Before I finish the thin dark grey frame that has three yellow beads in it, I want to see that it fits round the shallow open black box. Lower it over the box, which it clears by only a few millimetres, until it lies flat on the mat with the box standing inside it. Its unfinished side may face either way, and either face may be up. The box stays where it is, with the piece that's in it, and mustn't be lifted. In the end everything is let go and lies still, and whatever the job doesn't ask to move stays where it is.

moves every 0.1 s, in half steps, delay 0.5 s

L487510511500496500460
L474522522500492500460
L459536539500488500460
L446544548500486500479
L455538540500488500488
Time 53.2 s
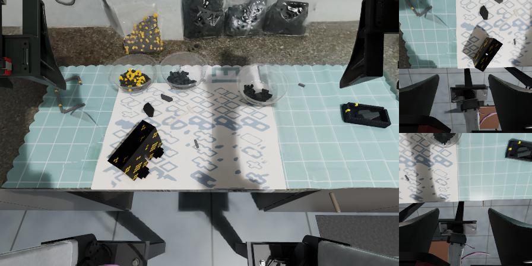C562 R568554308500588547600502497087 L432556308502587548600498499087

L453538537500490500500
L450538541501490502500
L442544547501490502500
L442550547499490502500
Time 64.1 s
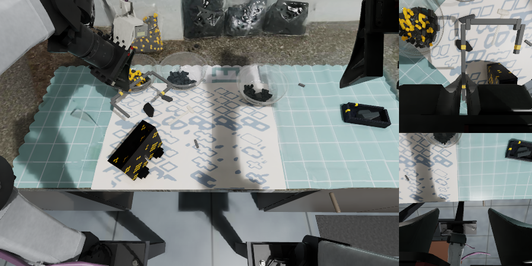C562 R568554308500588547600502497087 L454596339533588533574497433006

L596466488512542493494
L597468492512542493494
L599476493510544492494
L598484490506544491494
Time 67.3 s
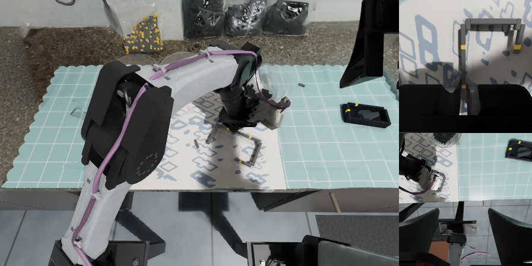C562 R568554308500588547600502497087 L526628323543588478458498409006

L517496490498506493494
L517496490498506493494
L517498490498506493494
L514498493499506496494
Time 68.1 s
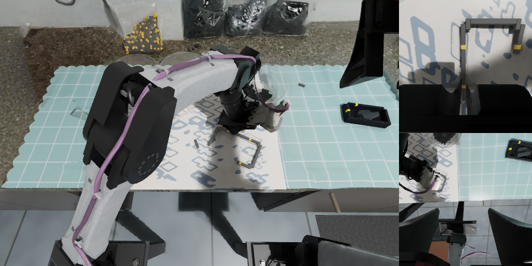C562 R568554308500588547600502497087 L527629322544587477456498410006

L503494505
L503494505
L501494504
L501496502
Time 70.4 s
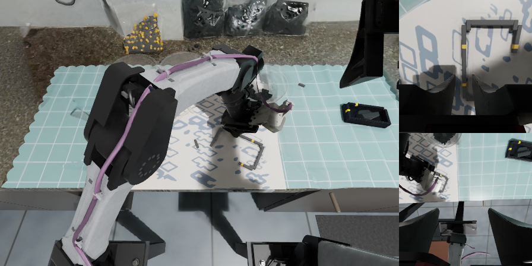C562 R568554308500588547600502497087 L529626322546586477455501411046

R493508502500494500460 L430404498504470499500
R486518505500488500460 L417422495502470501500
R480526505500482500460 L412436490499470504500
R468530504502474501480 L410444487499470504500
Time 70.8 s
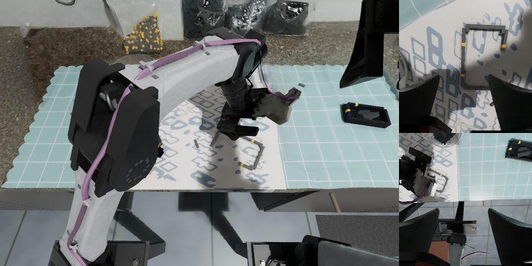C562 R568554308500588547600502497087 L528614321548585481460502409086

R462532505504468501488 L408446487499470502500
R455536505504464501500 L406448486499472502500
R453544506502462501500 L405452486499472502500
R450550508502460501500 L405456484501472502500
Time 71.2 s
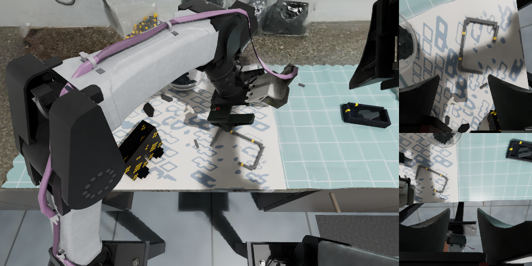C562 R567558309499589546600502499040 L518601321551585488472504404086

R449552507502460501500 L406460482499472504500
R449552505502460501500 L404462481499472504500
R449550505504460501500 L404466481499472502500
R451550506503462503500 L404470481501472502500
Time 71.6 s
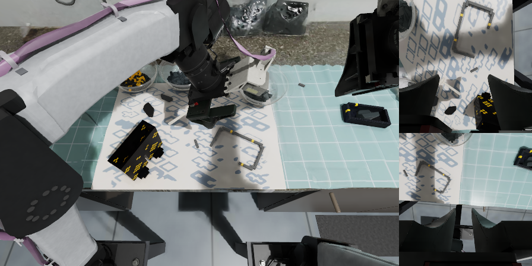C562 R562564311492588546599502513028 L505593320552585495486503401086

R451552506503460503500 L404470479499474502500
R451554506503460503500 L405472477499474502500
R450554503501460502500 L407474478499474502500
R451556504501460502500 L407476478501476502500
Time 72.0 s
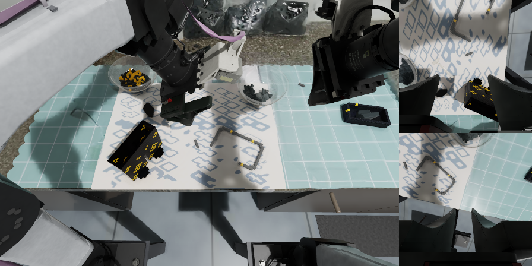C562 R555575313484589544595502530028 L491587318552585501499502400086

R453560506499460502500 L409478476501478502500
R453568506498460501500 L409480476501480502500
R455574505498460501500 L409480476501480502500
R456574503498460501500 L411482477502480501500
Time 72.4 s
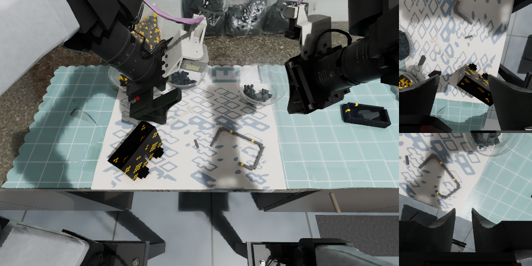C562 R548584315477588541589502546028 L477582316551586508514501401086

R458572502498460501500 L412480479504482501500
R461574500497460503500 L414478480504484499500
R465570499495462503500 L424478482506486500500
R470562496495466503500 L437474488508488500500
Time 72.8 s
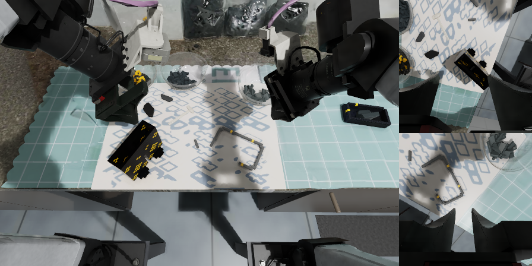C562 R542593318470587538579501561028 L462578313549586514529499404086

R472552497498470501500 L450470493511492499500
R477538494499476504500 L464472495513496499500
R481534493499476504500 L470478496511496499500
R483530494499476504500 L474480495508494500500
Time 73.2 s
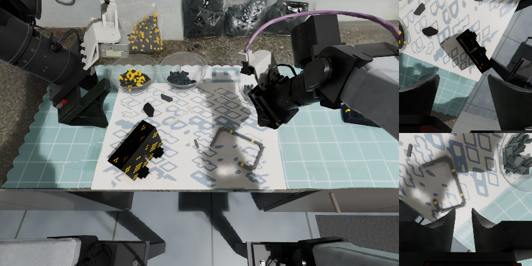C562 R537604319464588532568501573028 L447577310546587517542496409086

R485530494497476503500 L476480496508492500500
R487528493497478503500 L478480496508494500500
R487526495497480503500 L479482494508494500500
R489526495499480504500 L481482495508494500500
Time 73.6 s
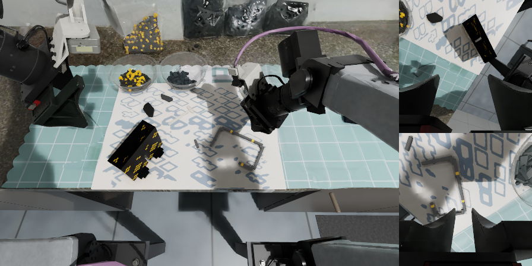C562 R535610319461588528561501580028 L440575309545587520547496412086

R489526495499482504500 L481484495508494500500
R489524493499484504500 L485482496508494500500
R491518494497488503500 L489482495508496500500
R491514494497490503500 L495482497508500500500
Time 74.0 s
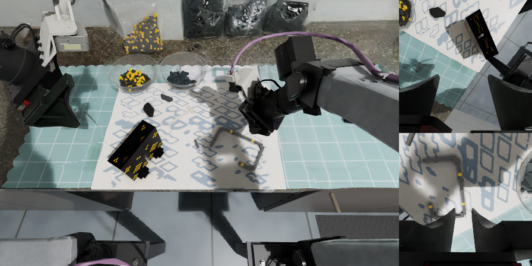C562 R534613319459588525554502584028 L436574309544587523551497414086

R491512494497492503500 L497484497506500502500
R491510494497494503500 L499484498508500502500
R491510494497494503500 L497486497508500502500
R493508494497494503500 L499488496
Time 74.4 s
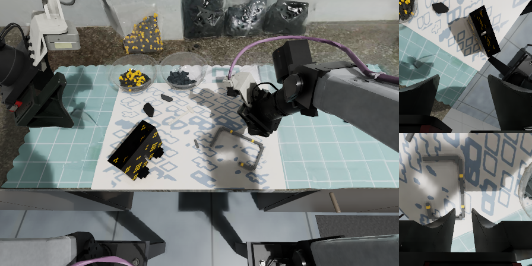C562 R534615319458588523549501587028 L433574309543587525554497416086

R495506495 L499488496
R497504497 L499490496
R499502498 L499496498
hold
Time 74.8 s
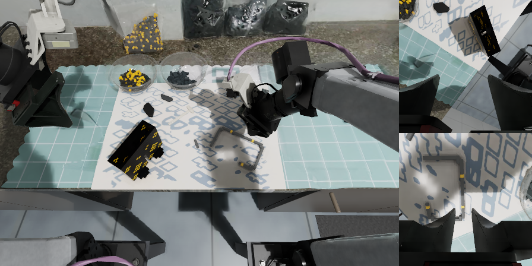C562 R534616319457588522548502588028 L433574309543587525554497416086

hold
hold
R500518500
R500532500
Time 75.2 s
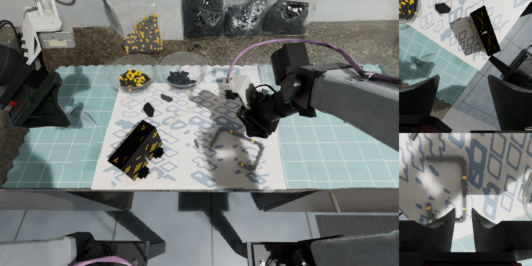C562 R533616319455587520546503589028 L433572308542586527554500416086

R500532500
R500528500
R499522504
R499522504502502501500
